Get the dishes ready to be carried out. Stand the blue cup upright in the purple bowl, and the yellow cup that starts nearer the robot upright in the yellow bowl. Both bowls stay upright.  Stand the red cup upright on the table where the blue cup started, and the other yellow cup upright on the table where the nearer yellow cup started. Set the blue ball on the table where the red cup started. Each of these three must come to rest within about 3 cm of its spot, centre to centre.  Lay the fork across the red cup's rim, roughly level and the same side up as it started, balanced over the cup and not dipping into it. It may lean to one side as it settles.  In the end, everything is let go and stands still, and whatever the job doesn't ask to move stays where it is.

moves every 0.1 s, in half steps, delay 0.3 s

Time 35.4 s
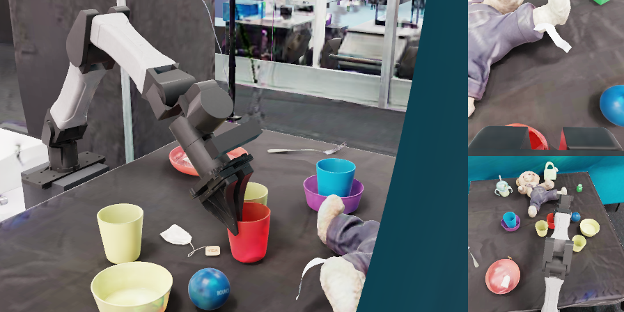C522 R502631486554573457428513432005

R500422500
R498442502
R493466507
R491474509
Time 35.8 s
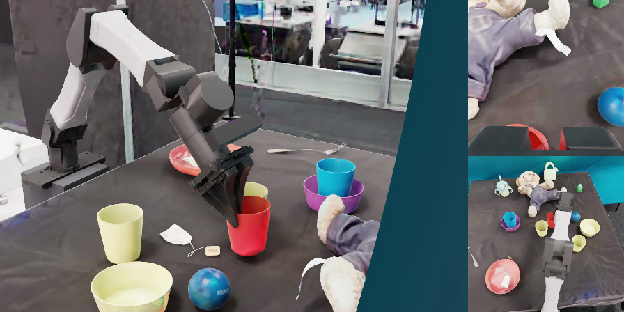C522 R503625485554572457428513432005

R495470507
R498470502
R500474500
R500480500
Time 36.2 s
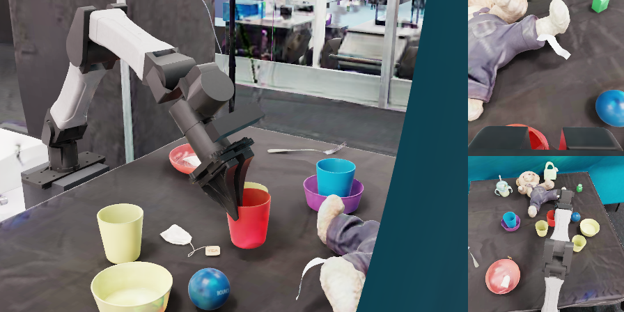C522 R502623486553574458428513432005

R498484500
R500486500
R500486498
R502486498
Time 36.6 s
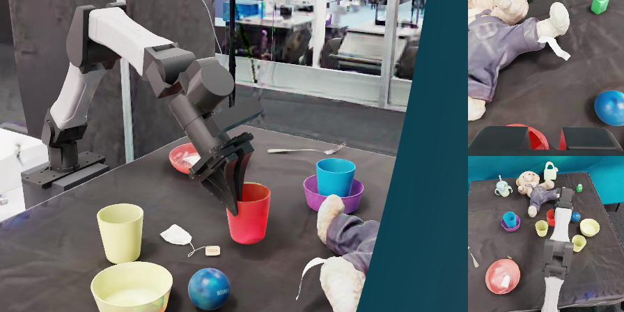C522 R502622486553574458428513432005

R502486498
R502486498
R502486498
R502488498
R502492498
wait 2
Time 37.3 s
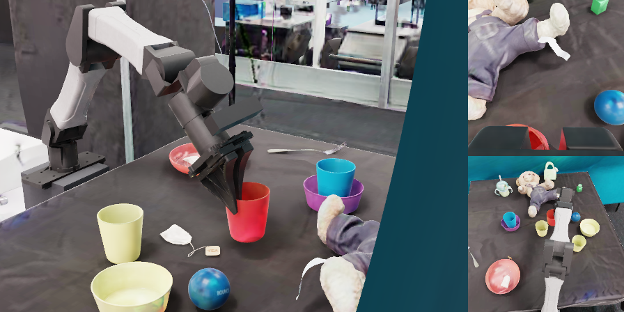C522 R502621486553573458428513432005

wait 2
R477502493
R454504487
R432504506
R420510524500502500495
R429512547
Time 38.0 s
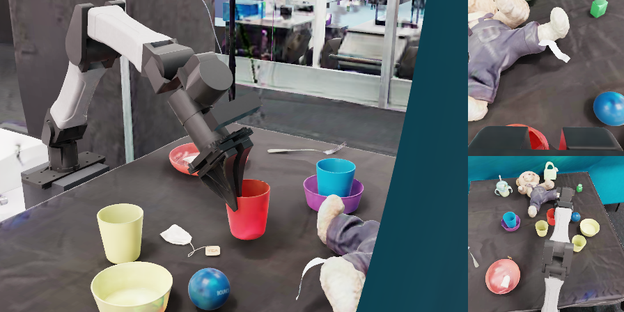C522 R500620486553573457428513432005

R449510558
R459510561497496494496
R461510561497496494496
R459512561499496494495
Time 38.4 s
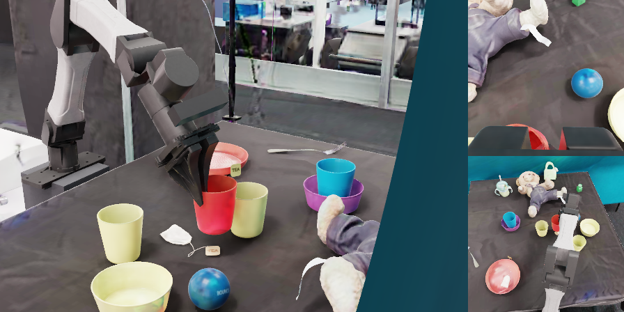C522 R485619492549575456425512435005

R457514564
R457518565500496496495
R453520566
R451520566502498498496
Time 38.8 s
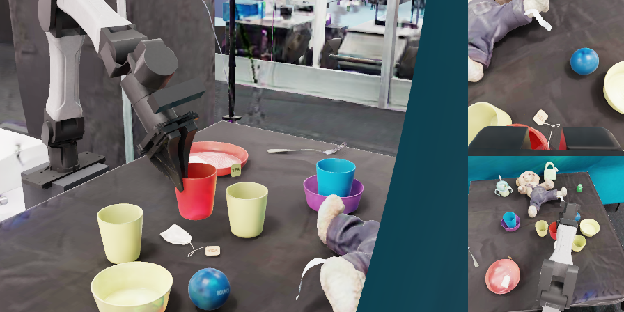C522 R477618503550574455425512435005

R451522564
R449522564
R447526565502500498496
R446528567
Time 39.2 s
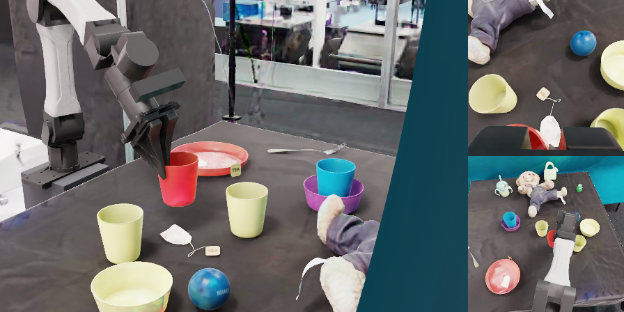C522 R468617514551573454425512435005

R446528569
R451536564
R457546560508500503496
R466554550511498505496
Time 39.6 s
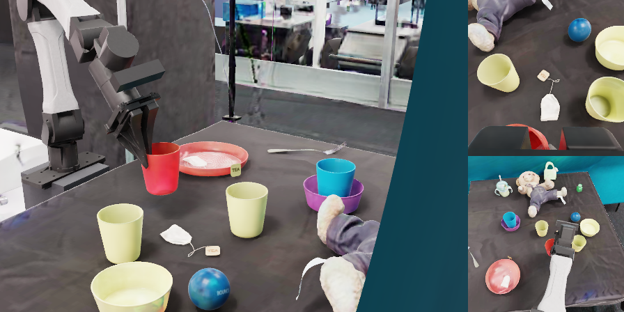C522 R459616525551571452424511436005

R478566535513498507495
R485570524513498507496
R492570515511498505496
R497562508508498503496
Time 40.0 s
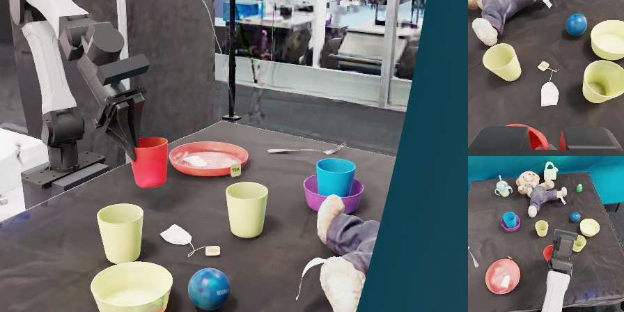C522 R454617531552570450424511436005

R500548502
R502544500
R502548502
R500554504506498501496
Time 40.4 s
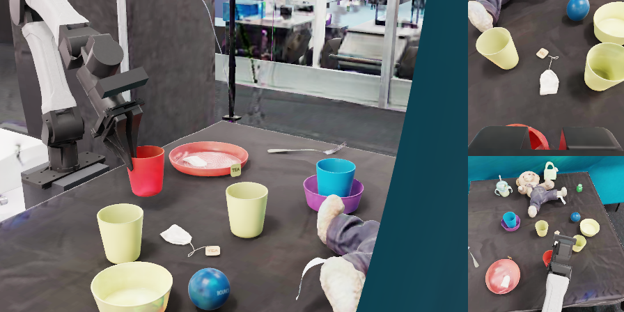C522 R452623533551572452424511436005

R501558506508498501496
R500552504506498501495
R502546504508498501496
R502540504508498503496
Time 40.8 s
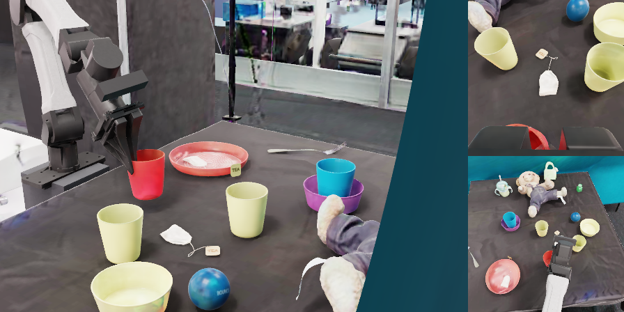C522 R452625533551571452424511436005

R500540504508498503496
R501540506508498503496
R501538506508498503496
R499534508508498503496
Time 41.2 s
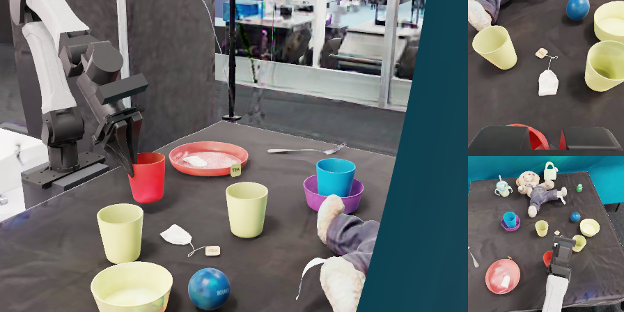C522 R453626533551571451424511436005

R499522506506498501523
R500508502502498500523
R502500500500498498521
hold
